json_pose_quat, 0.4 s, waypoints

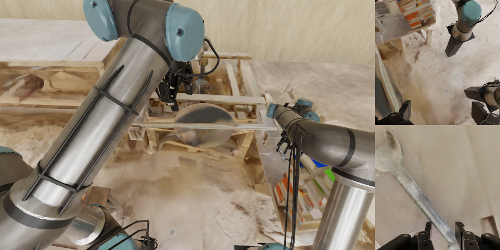R 569 -510 16, -32 11 -94, -33 -94 0, 39. L 362 66 533, -13 -22 -97, -91 42 2, 88. Camera -71 37 896, 68 2 -73, 4 -100 1
{"right": {"position": [0.569, -0.510, 0.016], "rotation": [0.030, -0.971, 0.165, 0.172], "gripper": 0.039}, "left": {"position": [0.362, 0.066, 0.533], "rotation": [0.114, 0.536, -0.834, 0.059], "gripper": 0.088}}

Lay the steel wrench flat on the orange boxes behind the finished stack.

{"right": {"position": [0.572, -0.518, 0.014], "rotation": [0.031, -0.970, 0.172, 0.168]}, "left": {"position": [0.361, 0.066, 0.534], "rotation": [0.115, 0.535, -0.835, 0.060]}}
